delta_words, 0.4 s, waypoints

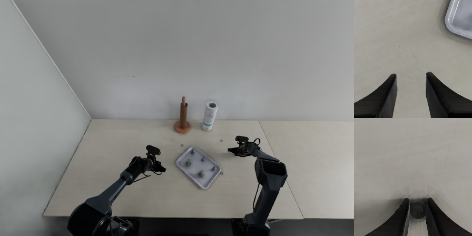R 425 939 491, 6 94 32, 98 0 -20, 19. L -121 816 360, 18 89 41, 92 0 -40, 32. Camera 952, 0 75 66, 100 0 0

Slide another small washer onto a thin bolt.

R left 9 up 14 near 5 tipnear 1 ccw 1 close 3 L right 0 tipaway 0 open 1
